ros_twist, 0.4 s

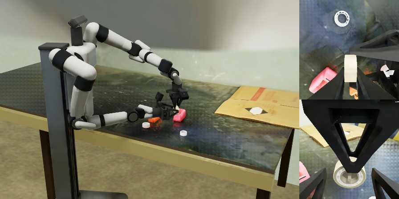R 485 74 131, 89 46 0, 46 -89 1, 63. L 495 74 152, 0 1 -100, -89 -45 0, 17. Camera 552 -1685 830, -11 93 -34, 99 12 0

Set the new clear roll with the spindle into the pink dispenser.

right_twist: {linear: {x: -0.044, y: -0.026, z: -0.001}, angular: {x: 0.00, y: -0.01, z: 0.01}}
right_gripper: {position: 0.064}
left_twist: {linear: {x: 0.033, y: 0.024, z: 0.013}, angular: {x: 0.00, y: 0.01, z: -0.01}}
left_gripper: {position: 0.000}
